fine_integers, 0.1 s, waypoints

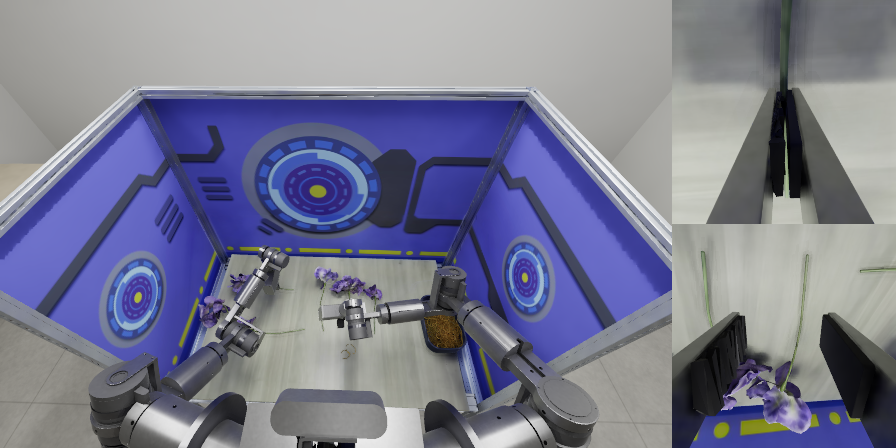R 431 19 158, 28 22 -93, -20 96 17, 41. L 622 312 45, 2 -1 -100, 100 -5 2, 2. Camera -90 -21 1312, 67 3 -75, 3 -100 -2
43102,1903,15834,-2450,28151,2916,4060,62200,31157,4526,22576,21557,106,172

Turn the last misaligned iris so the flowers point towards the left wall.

43128,1868,15940,-2652,28103,2944,3997,61804,29201,3727,21445,22998,39,0
